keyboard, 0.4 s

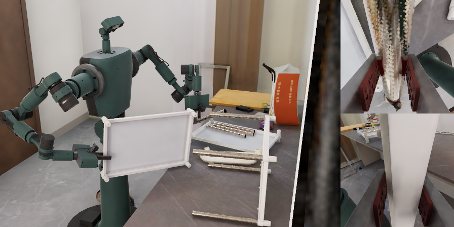R -286 786 1590, 86 24 45, 44 7 -89, 21. L 147 763 1976, 1 98 -22, -76 -14 -64, 21. Camera 929, 0 34 94, 100 0 0

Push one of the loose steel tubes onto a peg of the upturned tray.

R> a23 f4 w33 i22 e9 j8 x21 L> a52 r23 s94 k15 e7 l9 x21
